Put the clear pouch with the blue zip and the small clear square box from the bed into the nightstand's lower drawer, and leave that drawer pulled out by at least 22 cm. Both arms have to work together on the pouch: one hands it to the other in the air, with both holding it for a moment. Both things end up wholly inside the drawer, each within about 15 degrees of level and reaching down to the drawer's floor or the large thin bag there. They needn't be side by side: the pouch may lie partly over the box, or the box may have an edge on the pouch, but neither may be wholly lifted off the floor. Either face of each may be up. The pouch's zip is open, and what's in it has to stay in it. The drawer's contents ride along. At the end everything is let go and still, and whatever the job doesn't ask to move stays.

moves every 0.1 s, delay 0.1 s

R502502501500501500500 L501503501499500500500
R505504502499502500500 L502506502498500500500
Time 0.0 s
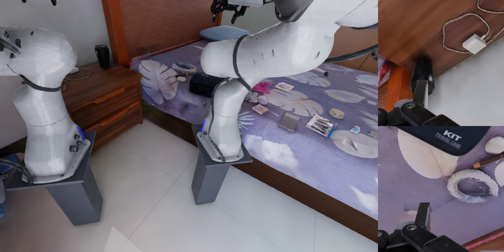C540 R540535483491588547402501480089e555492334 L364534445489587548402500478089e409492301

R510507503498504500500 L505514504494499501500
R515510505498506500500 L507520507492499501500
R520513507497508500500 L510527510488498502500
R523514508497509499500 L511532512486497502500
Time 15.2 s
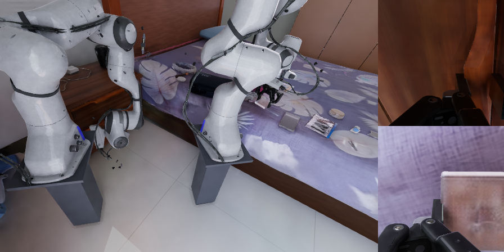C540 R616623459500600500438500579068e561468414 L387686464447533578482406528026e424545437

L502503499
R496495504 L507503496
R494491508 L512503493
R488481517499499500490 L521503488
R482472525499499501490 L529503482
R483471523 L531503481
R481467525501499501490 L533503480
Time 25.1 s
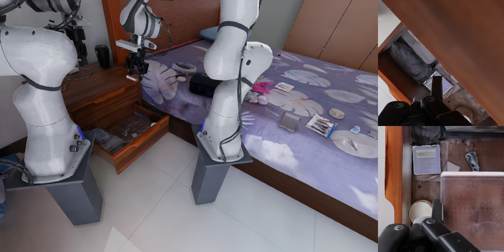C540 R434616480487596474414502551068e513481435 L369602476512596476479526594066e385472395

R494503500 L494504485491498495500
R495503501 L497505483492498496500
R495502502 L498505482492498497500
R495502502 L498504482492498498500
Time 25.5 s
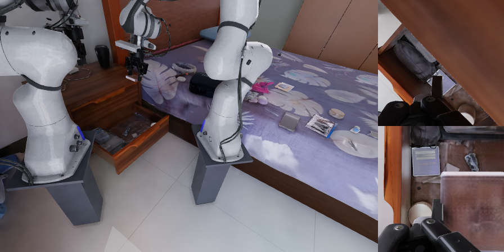C540 R433616480486596474414501551068e513481435 L368603476514596474480528594066e383473397

R496502501 L498504482493498498500
R498502500 L498503485494498498500
L498503490496498499500
L500501494
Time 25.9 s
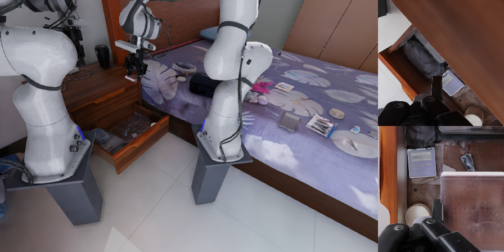C540 R432617480485596475415500553068e513482435 L367603472516594469479534592066e383473397

L501500498
L502499500
L502499501
hold
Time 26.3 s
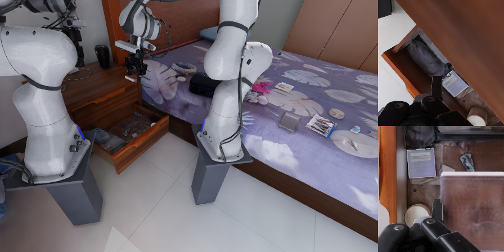C540 R432617480484596475415500553068e512482435 L367604472516593468480534592066e382474397

hold
hold
hold
R500503499
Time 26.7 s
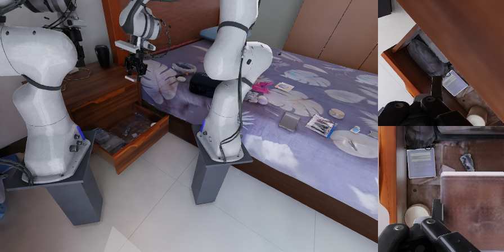C540 R432617480484596475415500553068e512482435 L367604472516594468479534592066e382474397

R500507497501499499490
R499517494503499499490
R499526492504499498490
R500535489505498497490
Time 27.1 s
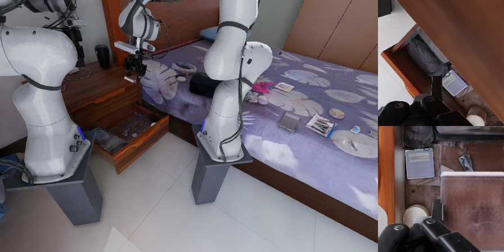C540 R430620479484596476415499553068e511483436 L367604472516594468479535591066e382474397

R502539489505498495490
R502541490506498495490
R502540492506498495490
R502539492506497496490
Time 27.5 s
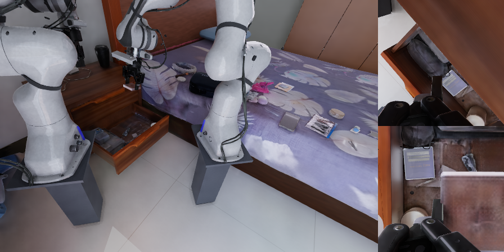C540 R429631474487597480415499552068e506487437 L367604472516594468479535591066e382474397

R503539492506497496490
R503538492507497496490
R503538492507498495490
R502538492507498495490
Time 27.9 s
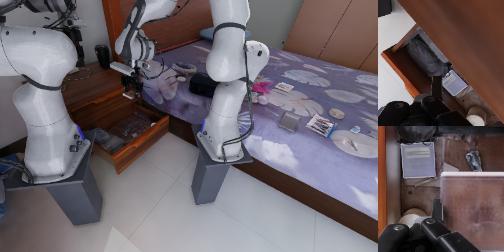C540 R428642471490598485414499551068e499492438 L367604472516594468479535591066e382474397

R501538492506498495490
R501538493506497496490
R500539494506497496490
R498539495506497496490
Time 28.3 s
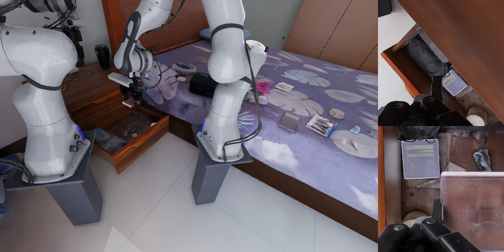C540 R428653467494599490413500550068e492498436 L367604472516594468479535591066e382474397

R497540495506497496490
R496540495507497496490
R496540496507497496490
R496541496506497497490
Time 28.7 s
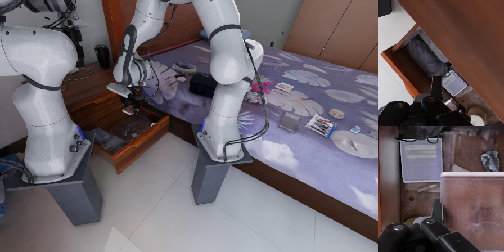C540 R428664463497600495412500548068e485505434 L367604472516594468479535591066e382474397

R496541497505498497490
R496542499504498498490
R496542501503498498490
R496543502502498499490
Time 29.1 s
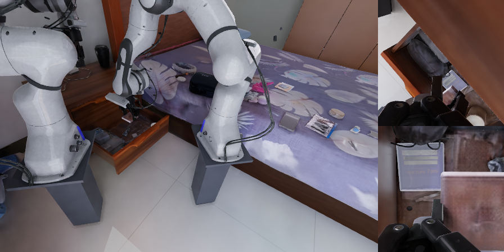C540 R427675460499600498412500548068e478514432 L367604472516594468479535591066e382474397

R496543502
R496543502
R495543501
R496532502
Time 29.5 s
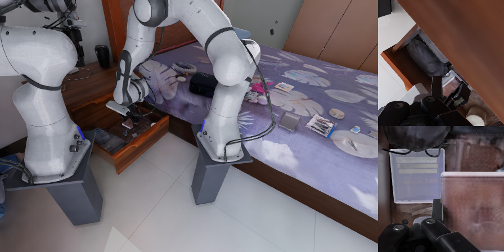C540 R426686459499600498412500548068e475523433 L367603472516594469479534591066e382474397

R496530502
R497527503
R497525503
R498523504
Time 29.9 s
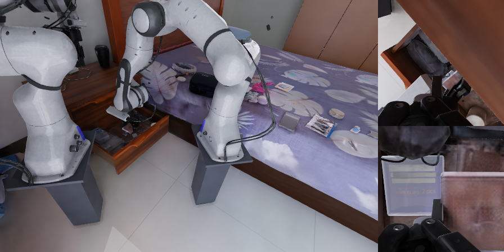C540 R425693459499600499412500547068e473531433 L367603472516594469479534591066e382474397

R499521504
R499518504
R499516504
R500515503
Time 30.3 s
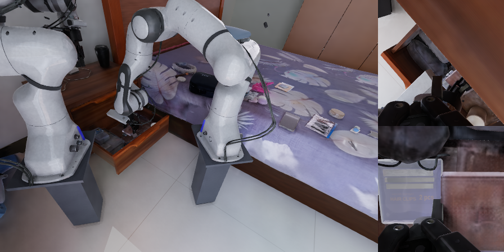C540 R425698459499600499412500547068e473535433 L367604472516594468479534591066e382474397

R500514503
R500514503
R500512503
R501509503
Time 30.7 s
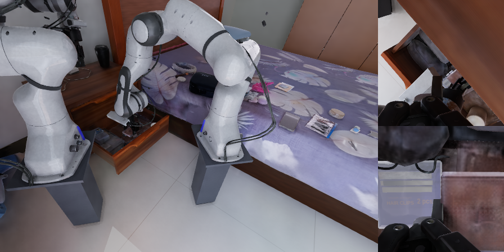C540 R425701459499600499412500547068e472538433 L367603472516594468479534591066e383474397

R501507503
R501505503
R501504503
R501504502
